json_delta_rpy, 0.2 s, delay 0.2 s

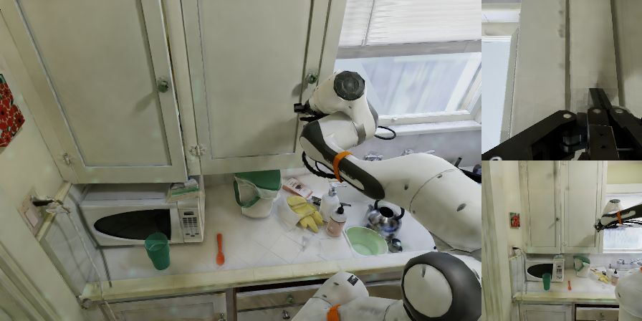R 424 -360 597, 64 -46 -61, 58 82 -1, 0. Camera -132 365 1077, 62 -49 -61, -62 -78 0

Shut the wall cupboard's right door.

{"arm": {"position": {"x": 1.0, "y": 0.2, "z": -0.9}, "rotation": {"roll": 0.2, "pitch": -0.3, "yaw": 0.0}}}
